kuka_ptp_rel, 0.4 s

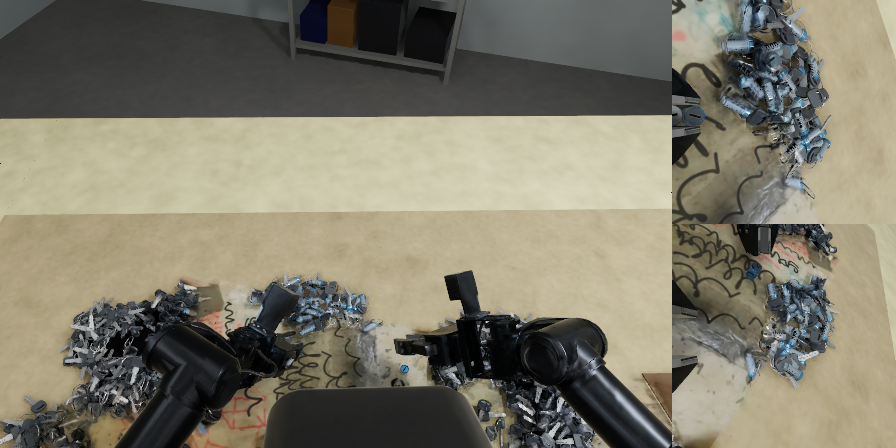R joints -21 -43 30 -102 -74 54 -1, 460 -128 88, 39 63 -67, 48 -76 -44, 29. L joints -16 25 -28 -109 30 70 0, 478 94 52, 52 -37 -77, -58 -82 0, 17. Camera -10 26 967, 66 -2 -75, -2 -100 1

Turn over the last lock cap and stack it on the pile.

R: PTP_REL {A1 0.33, A2 0.18, A3 7.44, A4 -6.04, A5 13.04, A6 -1.16, A7 -9.28}
R: GRIP(30.2)
L: PTP_REL {A1 0.13, A2 0.15, A3 0.16, A4 -0.12, A5 0.06, A6 -0.15, A7 -0.07}
L: GRIP(11.2)
